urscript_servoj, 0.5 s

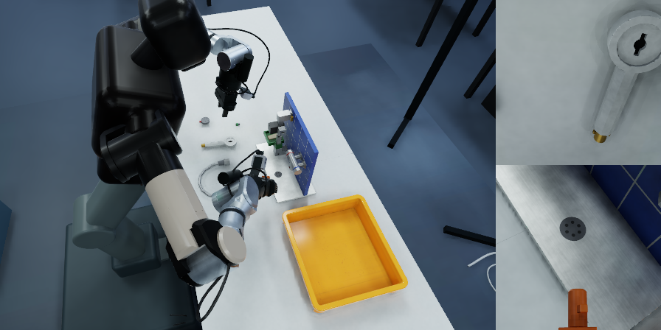R joints -36 -74 59 -128 -8 31 -56, 302 -137 146, 49 50 -71, 82 -53 19, 24. L joints -47 65 -39 -116 75 95 28, 240 235 157, -24 -1 -97, 7 -100 0, 46. Camera 92 -727 1114, 15 57 -81, 97 -26 0
servoj([-0.6235, -1.2948, 1.0332, -2.2409, -0.1443, 0.5344, -0.9716]) # right
rq_move(145) # right
servoj([-0.8261, 1.1428, -0.6746, -2.0255, 1.3055, 1.6604, 0.4893]) # left
rq_move(40) # left

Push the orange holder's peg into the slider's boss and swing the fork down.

servoj([-0.7214, -1.2749, 0.9734, -2.3637, 0.0107, 0.6527, -1.2191]) # right
rq_move(255) # right
rq_move(38) # left
